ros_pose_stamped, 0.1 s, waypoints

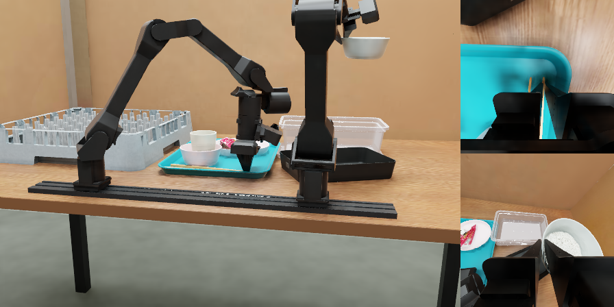R 324 -298 343, 73 -22 -65, -7 -97 25, 4. L 208 -73 17, -1 3 -100, -100 -4 1, 2. Camera -877 -260 319, 95 20 -23, 21 -98 0
right_pose: {position: {x: 0.3238, y: -0.2985, z: 0.3434}, orientation: {x: 0.908, y: 0.021, z: 0.397, w: 0.129}}
right_gripper: {position: 0.0037}
left_pose: {position: {x: 0.2076, y: -0.0729, z: 0.0173}, orientation: {x: -0.720, y: 0.694, z: 0.015, w: 0.006}}
left_gripper: {position: 0.0018}

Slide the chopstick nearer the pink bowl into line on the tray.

right_pose: {position: {x: 0.3233, y: -0.2983, z: 0.3434}, orientation: {x: 0.908, y: 0.021, z: 0.397, w: 0.131}}
right_gripper: {position: 0.0000}
left_pose: {position: {x: 0.2078, y: -0.0731, z: 0.0164}, orientation: {x: -0.716, y: 0.698, z: 0.016, w: 0.005}}
left_gripper: {position: 0.0154}
